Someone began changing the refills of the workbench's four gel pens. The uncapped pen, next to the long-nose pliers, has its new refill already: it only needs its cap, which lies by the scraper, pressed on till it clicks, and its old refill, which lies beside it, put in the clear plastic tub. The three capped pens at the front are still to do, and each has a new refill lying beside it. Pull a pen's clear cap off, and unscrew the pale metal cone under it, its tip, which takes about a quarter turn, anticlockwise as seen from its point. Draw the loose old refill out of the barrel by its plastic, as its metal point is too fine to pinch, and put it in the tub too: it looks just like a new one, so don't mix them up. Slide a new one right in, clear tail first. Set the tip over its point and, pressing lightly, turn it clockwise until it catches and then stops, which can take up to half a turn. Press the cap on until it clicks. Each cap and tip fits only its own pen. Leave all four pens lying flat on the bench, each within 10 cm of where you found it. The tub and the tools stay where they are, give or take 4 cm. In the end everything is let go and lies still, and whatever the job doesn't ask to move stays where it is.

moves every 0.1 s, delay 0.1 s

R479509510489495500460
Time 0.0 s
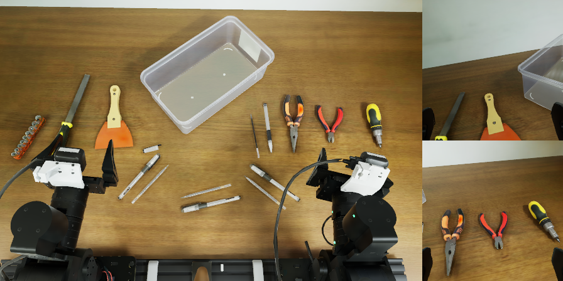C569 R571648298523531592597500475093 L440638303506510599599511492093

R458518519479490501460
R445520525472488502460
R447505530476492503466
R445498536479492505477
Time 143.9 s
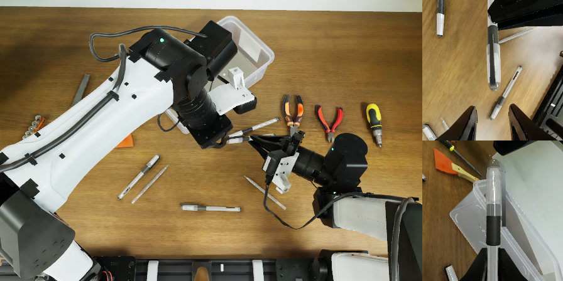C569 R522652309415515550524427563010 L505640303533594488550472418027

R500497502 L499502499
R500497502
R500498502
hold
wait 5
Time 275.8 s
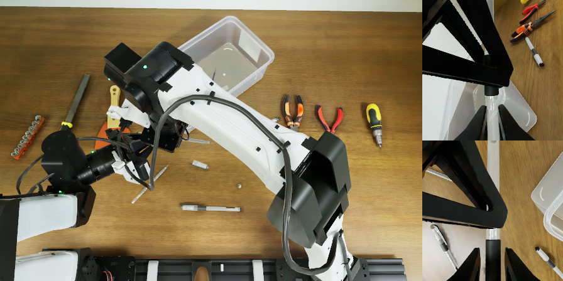C569 R479649307496600503533498594021 L474651310585515551525574437009

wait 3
R506496498
R512492495
R520487492
R528481489
R532475489
R534474489
R536477489
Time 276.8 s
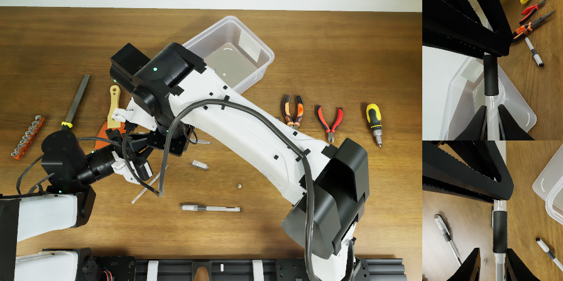C569 R484644304495600505532497595021 L474651310585515551525574437009

R537480488
R528487491
R520493494
R514498496
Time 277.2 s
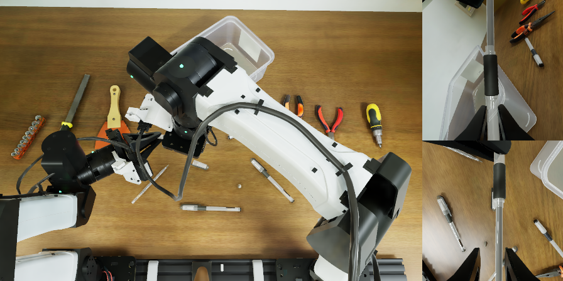C569 R490639302495600505532497595021 L474651310585515551525574437009

R514500496
R513499496
R513499496
R510497497
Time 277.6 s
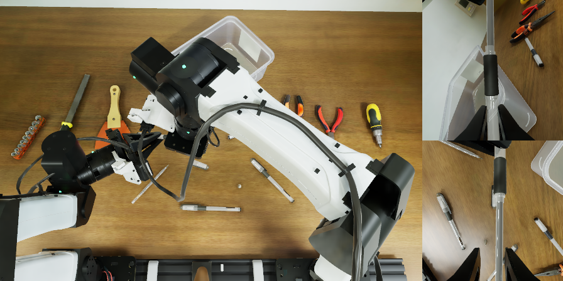C569 R492639301496600504532497595021 L474651310585515551525574437009

R506497498
R503498498
hold
hold
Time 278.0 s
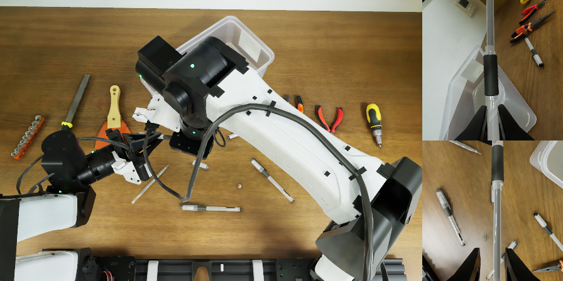C569 R493638301496600504532497595021 L474651310585515551525574437009

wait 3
R501502502
R502503503
R502502503
R501501502
hold
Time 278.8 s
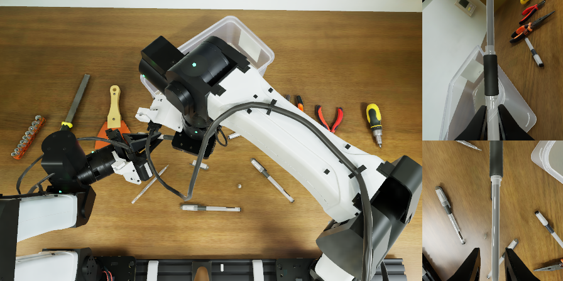C569 R495639301496600503533498595021 L474651310585515551525574437009

hold
hold
R499500501500500500479
R499500501500500500479
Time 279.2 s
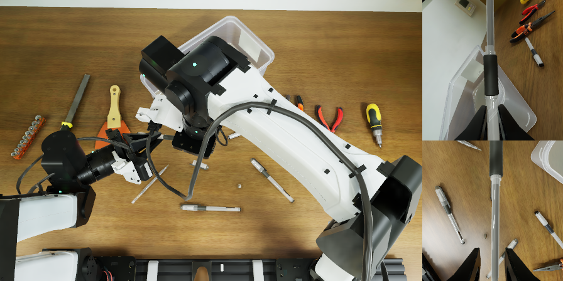C569 R495639301496600503532498595013 L474651310585515551525574437009

R499500501500500500495
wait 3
R501498500
R503497499
R504496499
R506495498
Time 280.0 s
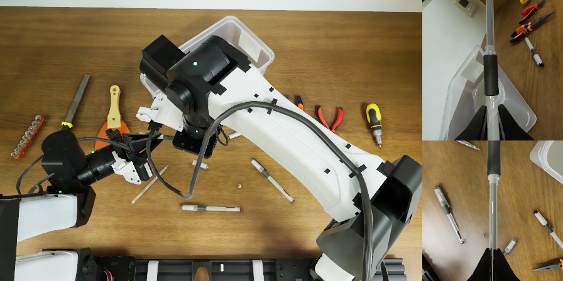C569 R495639301496600503532498595003 L474652310585515551525574437009

R509493498
R509492497
R510492497
R509493497
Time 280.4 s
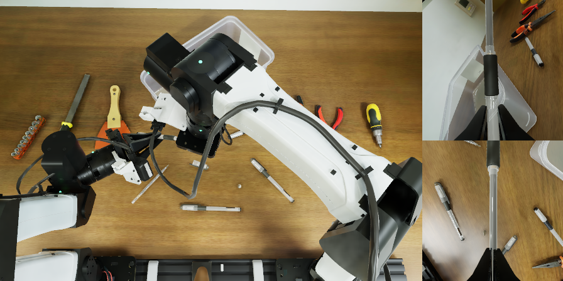C569 R496638301496600503532498595003 L474651310585515551525574438009

R509493497
R510493497
R510493496
R510493496
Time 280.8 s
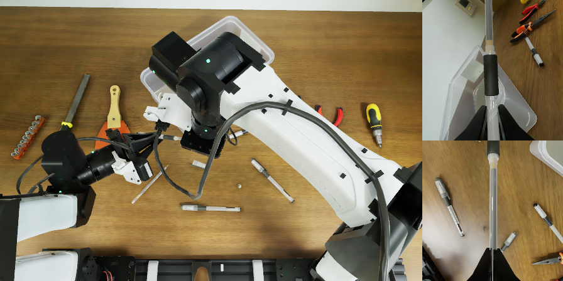C569 R499637300496600503532498595003 L474651310585515551525574438009

R509493496
R509493497
R509493497
R510493497
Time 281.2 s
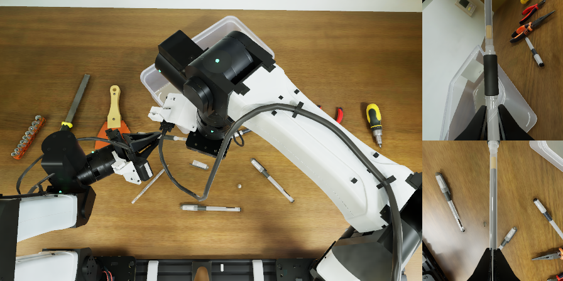C569 R501635300496600503532498595003 L474651310585515551525574438009

R510493496
R509494497
R510495496
R511496496
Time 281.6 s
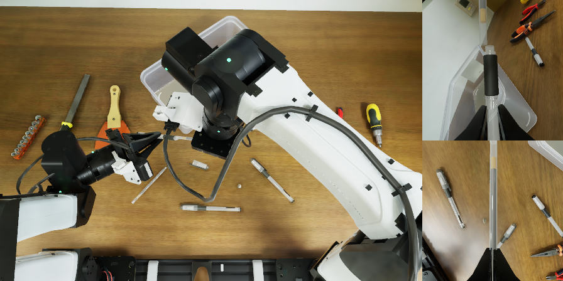C569 R503633299495600504532498595003 L474651310585515551525574438009

R511497496
R510496497
R510496497
R510496497
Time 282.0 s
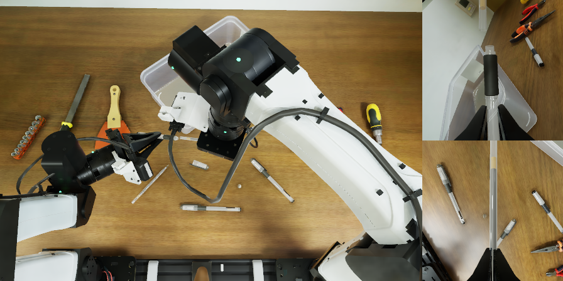C569 R505632298495600504532498595003 L474651310585515551525574438009

R508498497
R506499498
R504500498
R504501498
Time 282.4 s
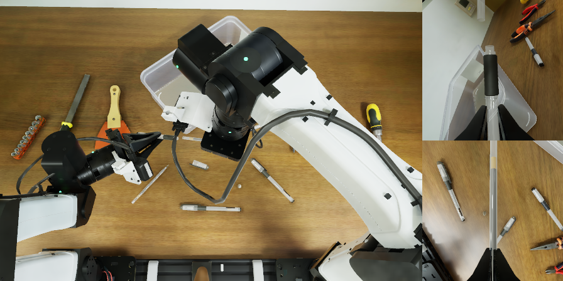C569 R506631298495600504532498595003 L474651310585515551525574438009

R504501498
R504501498
R503500499
R502499500
hold
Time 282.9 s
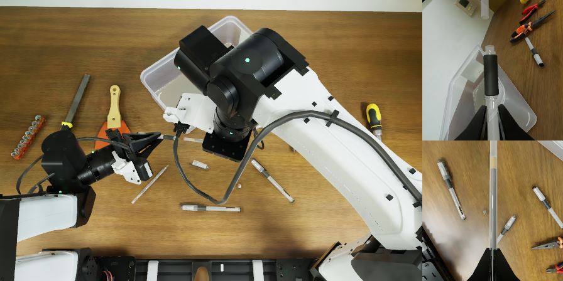C569 R507631297495600503532498595003 L474651310585515551525574438009

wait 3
R505500517505514503497
R511499534510527506497
R508501545513538507497
R503504546514543507497
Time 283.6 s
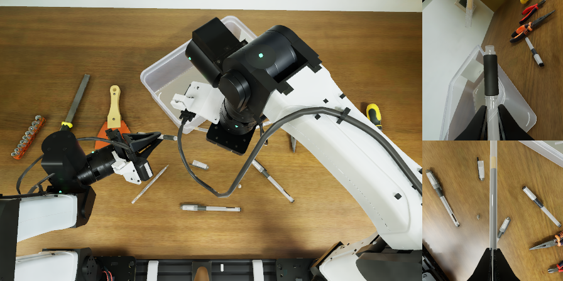C569 R509631303492599510545495589003 L474651310585515551525574438009

R490513545513546507497
R483519545513548507497
R477525545512550507497
R473533544510551507497
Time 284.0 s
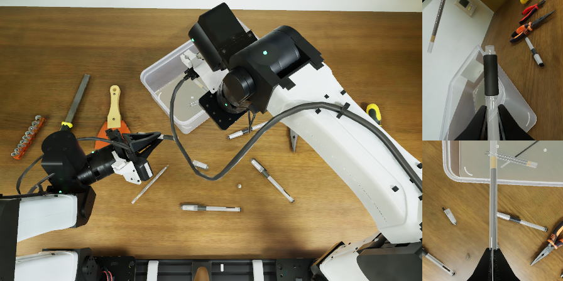C569 R506631319490594532579488560003 L474651310585515551525574438009

R470535543511551507497
R469530546513551508497
R466521550517551510497
R465515552520551511497
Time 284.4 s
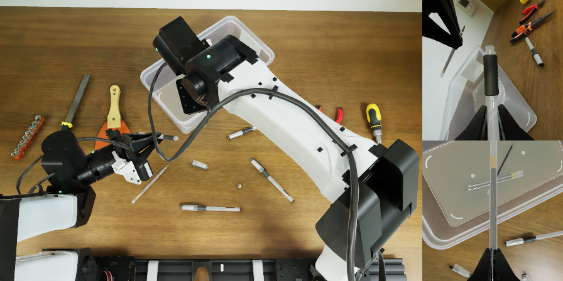C569 R498644332503591541598489517003 L474651310585515551525574438009

R470522543513544510497
R477532533505536509497
R486545520492524509497
R490553512483515510497
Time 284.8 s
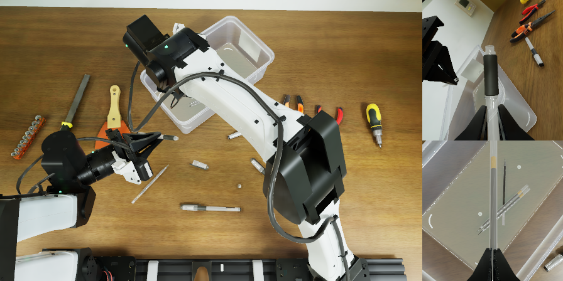C569 R490652343515588545597495478003 L474651310585515551525574438009

R492559507476509511497
R492563505473506512497
R489546502481503510497
R487527500490501507497
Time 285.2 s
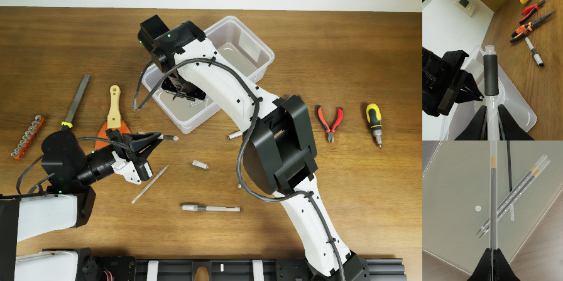C569 R491670345511597521595496468003 L474651310585515551525574438009

R487509501497500505497
R487502503500500503497
R491505502
R492507503
